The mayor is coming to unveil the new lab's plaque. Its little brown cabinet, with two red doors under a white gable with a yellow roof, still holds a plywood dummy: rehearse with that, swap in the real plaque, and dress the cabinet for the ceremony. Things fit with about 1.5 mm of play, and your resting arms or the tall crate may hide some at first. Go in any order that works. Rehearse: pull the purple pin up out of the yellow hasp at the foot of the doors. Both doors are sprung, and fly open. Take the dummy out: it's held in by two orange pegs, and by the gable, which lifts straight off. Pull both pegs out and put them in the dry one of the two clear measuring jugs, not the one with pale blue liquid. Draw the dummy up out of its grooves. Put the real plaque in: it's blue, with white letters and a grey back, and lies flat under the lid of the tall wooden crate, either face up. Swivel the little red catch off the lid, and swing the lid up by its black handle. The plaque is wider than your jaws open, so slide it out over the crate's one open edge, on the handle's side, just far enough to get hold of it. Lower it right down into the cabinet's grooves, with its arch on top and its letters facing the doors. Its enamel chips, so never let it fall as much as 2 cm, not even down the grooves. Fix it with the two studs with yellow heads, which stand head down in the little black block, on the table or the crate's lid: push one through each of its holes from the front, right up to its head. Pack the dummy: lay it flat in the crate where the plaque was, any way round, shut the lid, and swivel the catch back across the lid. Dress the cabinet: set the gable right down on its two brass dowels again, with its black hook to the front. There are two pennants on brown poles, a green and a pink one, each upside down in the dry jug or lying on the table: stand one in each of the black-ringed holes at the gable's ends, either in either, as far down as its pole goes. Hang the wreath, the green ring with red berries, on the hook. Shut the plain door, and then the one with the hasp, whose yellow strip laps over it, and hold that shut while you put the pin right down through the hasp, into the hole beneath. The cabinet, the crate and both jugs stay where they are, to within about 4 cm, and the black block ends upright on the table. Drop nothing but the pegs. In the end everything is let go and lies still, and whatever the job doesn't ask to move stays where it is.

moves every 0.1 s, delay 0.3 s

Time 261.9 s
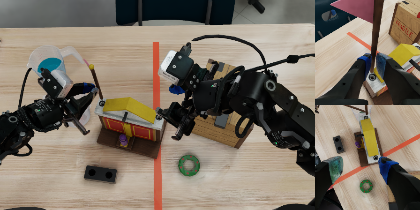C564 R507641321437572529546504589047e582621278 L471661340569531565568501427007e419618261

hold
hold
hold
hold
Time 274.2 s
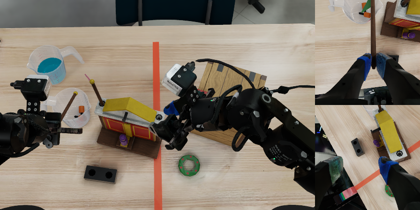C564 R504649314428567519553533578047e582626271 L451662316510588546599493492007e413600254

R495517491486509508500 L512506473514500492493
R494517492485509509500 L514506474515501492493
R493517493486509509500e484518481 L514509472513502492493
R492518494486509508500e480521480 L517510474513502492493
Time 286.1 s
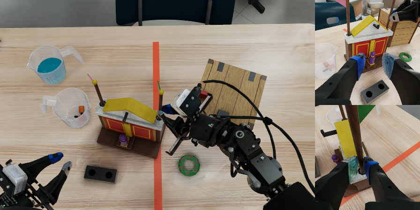C564 R505671330425541551557501582007e571640257 L458666301567508574575491434024e415611246

R500509500
R500508500e502498504
R500508499e502498504
R500507499
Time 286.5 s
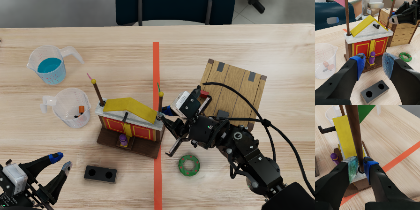C564 R505674330425541551557501582007e571640257 L458666301567508574575491434024e415611246

R500506499
R499504499
R500503499
R500502499
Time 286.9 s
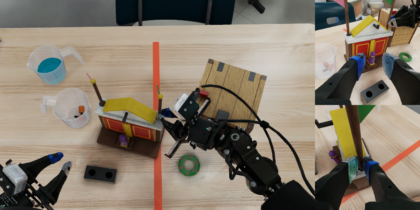C564 R505676330425542551557501582007e571640258 L458666301567508574575491434024e415611246

R500502499
R500502500
R500502500
hold
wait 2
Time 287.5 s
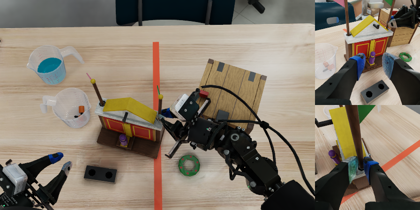C564 R505676330425541551557501582007e571640259 L458666301567508574575491434024e415611246

R500501500499500499520
R500501500499500500520
R499499500500500501514
R499497500
R498497500
R499498500
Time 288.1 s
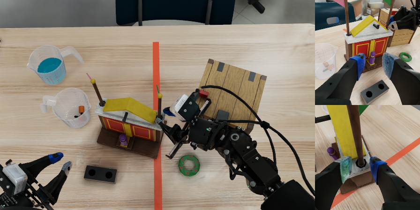C564 R505678330426544551557501582025e571640259 L458666301567508574575491434024e415611246

hold
R509495491500501500500
R518491482500501499500
R520499473498502494500
R514507469497503492500
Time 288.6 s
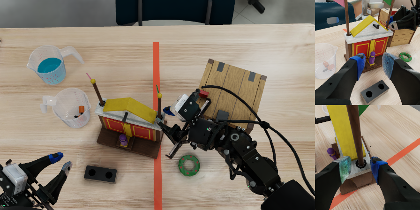C564 R505677329425542551557501582026e571639258 L458666301567508574575491434024e415611246

R509509465496503492500
R507507478497502494500
R507508479497501494500
R511512474497502492500
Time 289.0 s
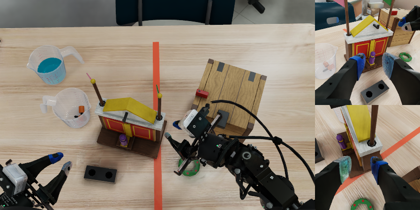C564 R511677319430549552560500580026e577636250 L458666301567508574575491434024e415611246

R512517466495502490500
R507510477496501494500
R508513480495501494540
R513520478494502491540
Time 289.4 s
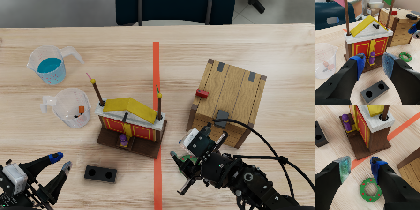C564 R515681309437557553562497578026e580633243 L458666301567508574575491434024e415611246

R515525471492502489535
R510515482496501493516
R511519495494499494506
R515526503492498493500
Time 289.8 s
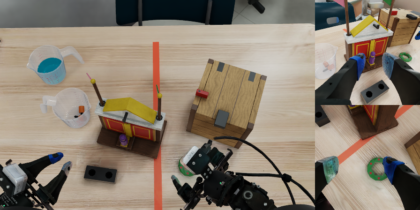C564 R519688300445567550564496576065e582630239 L458666301567508574575491434024e415611246

R517528504492499493500
R510520501494499496500
R506514505495499497500
R505510509496498498500
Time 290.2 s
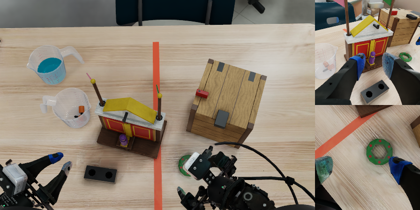C564 R524696298452576543563496578075e581631240 L458666301567508574575491434024e415611246

R504508511497498499500
R505508507497499499500
R503507505
R502506504498499499500
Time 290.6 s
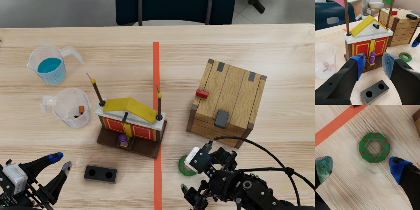C564 R526701301453580538561498579075e580633244 L458666301567508574575491434024e415611246

R502505505
R502505505498499500500
R502506504
R501503502
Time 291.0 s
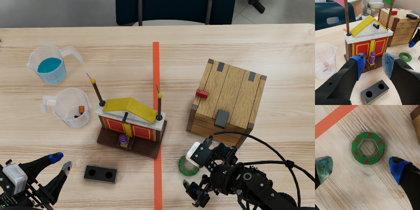C564 R527703304454581536560499580075e579634247 L458666301567508574575491434024e415611246

hold
hold
hold
R498506501
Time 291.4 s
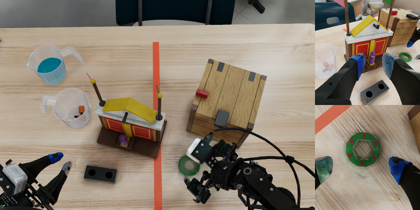C564 R528705306454582535560500580075e578635249 L458666301567508574575491434024e415611246

R496510504499499500500
R494511505
R495511505
R495512504
R495512504
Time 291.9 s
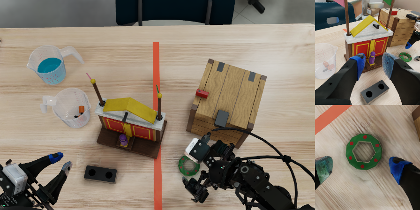C564 R527707306453582533559501580075e576637250 L458666301567508574575491434024e415611246

R497507503
R499503501
hold
R501501499499499499465
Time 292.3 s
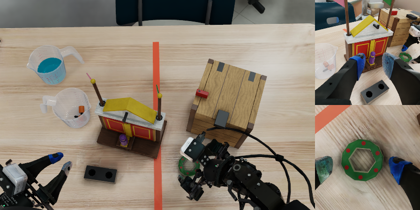C564 R525711308453582533559501580075e573639252 L458666301567508574575491434024e415611246

R501501499499499499465
R501501499500500499479
R500501499500500500485
R500501499500500500485
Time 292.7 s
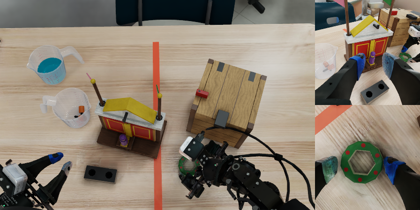C564 R524711309453582533559501581059e573639253 L458666301567508574575491434024e415611246

R501501500500500499485
R501491500
R500481499
R500483501
R502492504
R502498501
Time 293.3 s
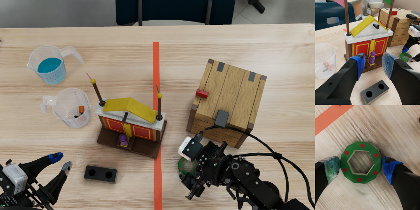C564 R524710308453583532558501581056e573639252 L458666301567508574575491434024e415611246

R502498501
R502498501
R502498502
R501499501
R501499501
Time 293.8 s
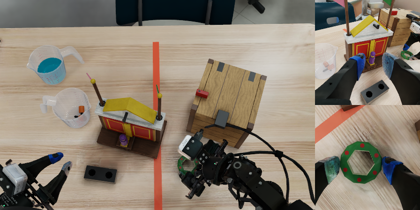C564 R524707308453582532558501582056e574638252 L458666301567508574575491434024e415611246

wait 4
R492494496504495498490
R484488493509489495490
R479484491511486494490
R479483491511487494490
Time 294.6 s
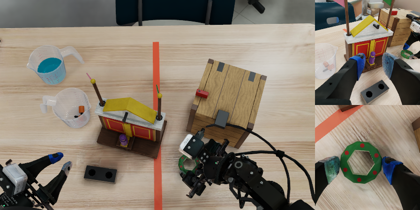C564 R524706308454582534558499582056e575638251 L458666301567508574575491434024e415611246

R481481494512488493490
R480480494512487493490
R480479496513488494490
R480479497513489493490
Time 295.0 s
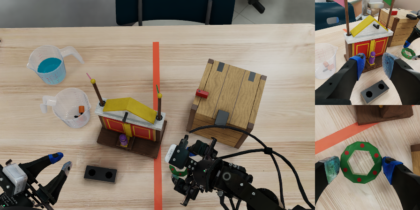C564 R517700306455580539542481589056e576637250 L458666301567508574575491434024e415611246

R480478499513489493490
R479476500513489494490
R477475503514489494490
R477475503514489493490
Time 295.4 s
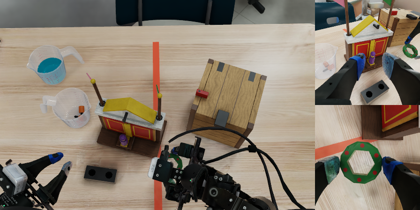C564 R511692304457578546524461589056e576637250 L458666301567508574575491434024e415611246

R478477504513490492490
R478477505514491492490
R478478507514491492490
R479479507513491491490
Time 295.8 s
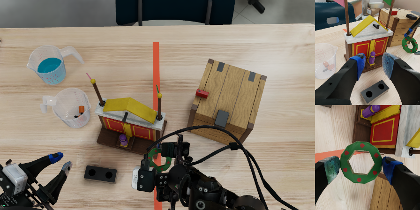C564 R504683305458573555507443582056e573639253 L458666301567508574575491434024e415611246

R480481509514492490490
R479483510514492490490
R480488511513493489490
R482492512513494488490
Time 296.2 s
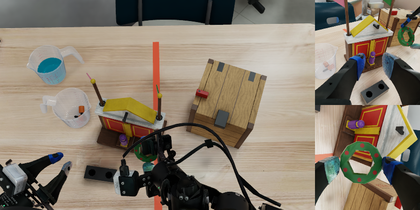C564 R497675308460566564489428568056e568641257 L458666301567508574575491434024e415611246

R483496512512495488490
R486500511510496489490e481505506
R489501509508497491490e485504502
R491504506505497493490
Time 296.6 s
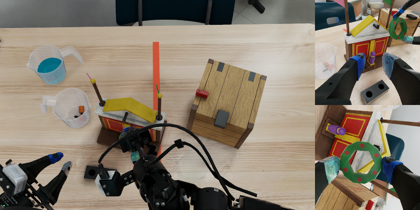C564 R489670313464559572473419552056e561644262 L458666301567508574575491434024e415611246

R493504505504498494490
R493504505504498495490
R493503504504498495490
R493503505504498495490
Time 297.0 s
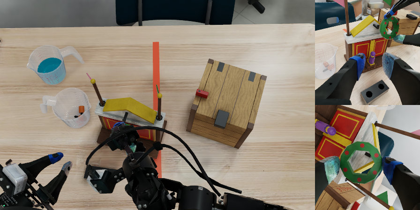C564 R486670316468555577462418543056e555645264 L458666301567508574575491434024e415611246

R493503505505498495490
R495502503503499496490e492502496
R497501501e495502494
R497500499
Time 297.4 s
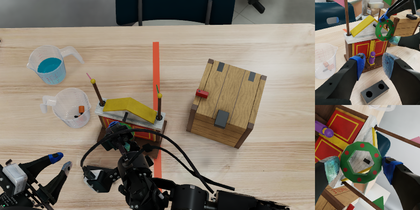C564 R484672318469553579456418538056e553645265 L458666301567508574575491434024e415611246

hold
R498500500
R498499500
hold
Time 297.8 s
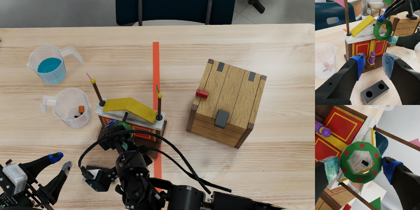C564 R483672318471552580454419536056e551645265 L458666301567508574575491434024e415611246

hold
hold
hold
hold
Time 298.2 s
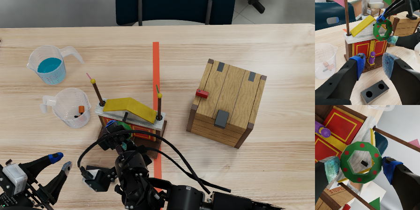C564 R483672318470552580454419536056e551645265 L458666301567508574575491434024e415611246

R502501506
R504502513
R507501517
R507501515
R507502510501501499490
R506503508
R505504508
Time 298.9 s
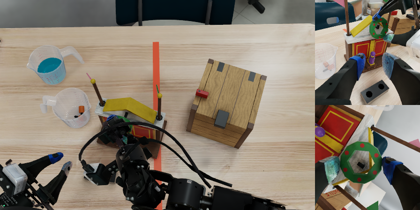C564 R483672322470552580454419535056e551645266 L458666301567508574575491434024e415611246

R505504508
R504506505
R503507503
R503508502
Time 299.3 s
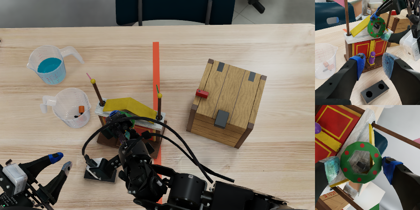C564 R484673325470552580453419535056e551644268 L458666301567508574575491434024e415611246

R502505501
R501502500e498502495
Re498502495
R502502500499501500514
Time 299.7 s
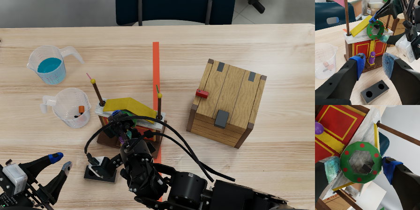C564 R485676326471552580453419536056e551644268 L458666301567508574575491434024e415611246

R501500501500501500514
R500500500500501500509
hold
hold
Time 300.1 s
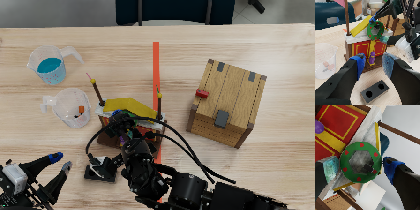C564 R485676326471552581453419535063e551645267 L458666301567508574575491434024e415611246

hold
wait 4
R497500488
R493500476
R501483472500495503500
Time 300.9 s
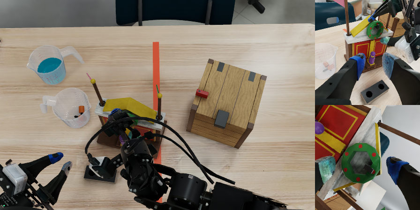C564 R485676326471552581453419535068e551645266 L458666301567508574575491434024e415611246

R512465476500492506500
R520476488501494505500
R515493494501496504500
R512502496500497502500
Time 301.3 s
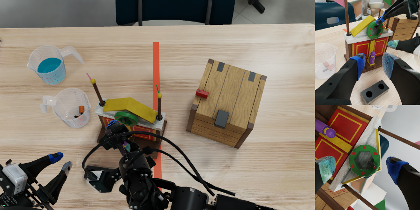C564 R486672318468551580454418535068e554645263 L458666301567508574575491434024e415611246

R509501497500497502500e513496492
R507500497500497502500e510497491
R509501498
R508500499501499501500
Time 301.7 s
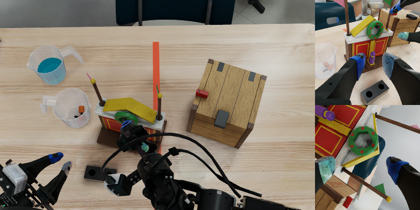C564 R492669316462549578456416532068e564643261 L458666301567508574575491434024e415611246

R507500499501498502500
R506500498
R503499499
hold
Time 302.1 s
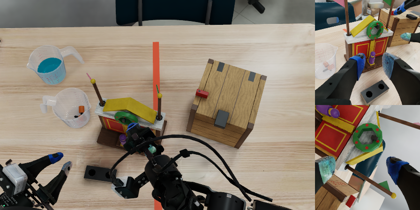C564 R495670315460549578457415531068e567642259 L458666301567508574575491434024e415611246

hold
hold
hold
hold
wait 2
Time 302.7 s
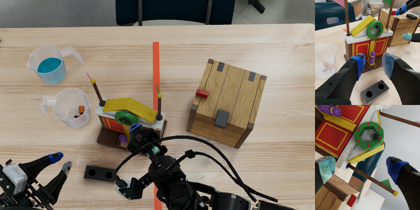C564 R496670315459548577457415530068e569641259 L458666301567508574575491434024e415611246

hold
hold
hold
hold
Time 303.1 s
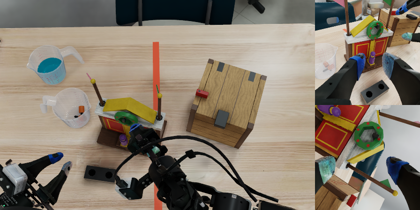C564 R496670315459548577457415530068e569641259 L458666301567508574575491434024e415611246

hold
hold
hold
hold
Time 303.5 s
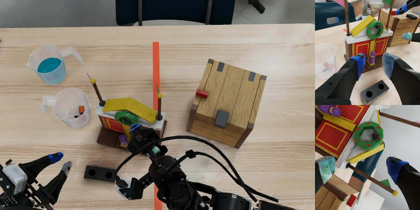C564 R496670315459548577457415530068e569641259 L458666301567508574575491434024e415611246

hold
hold
hold
hold
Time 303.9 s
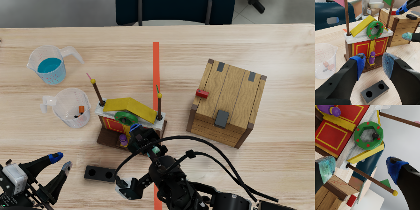C564 R496670315459548577457415530068e569641259 L458666301567508574575491434024e415611246

done
